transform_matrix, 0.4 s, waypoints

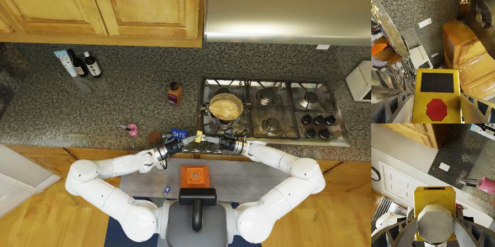R 409 -48 178, 16 97 18, 45 9 -89, 33. L 417 -12 186, 43 -89 14, -46 -9 88, 44. Camera -99 27 1172, 51 2 -86, 2 -100 -1
right matrix: 0.879 0.451 0.157 0.409 -0.221 0.093 0.971 -0.048 0.423 -0.888 0.182 0.178; gripper: 0.033
left matrix: 0.777 -0.459 0.431 0.417 0.444 -0.087 -0.892 -0.012 0.447 0.884 0.137 0.186; gripper: 0.044

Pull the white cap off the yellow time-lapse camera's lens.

right matrix: 0.879 0.451 0.157 0.408 -0.222 0.095 0.970 -0.055 0.423 -0.888 0.183 0.177; gripper: 0.000
left matrix: 0.776 -0.460 0.431 0.417 0.444 -0.086 -0.892 -0.012 0.447 0.884 0.138 0.186; gripper: 0.000
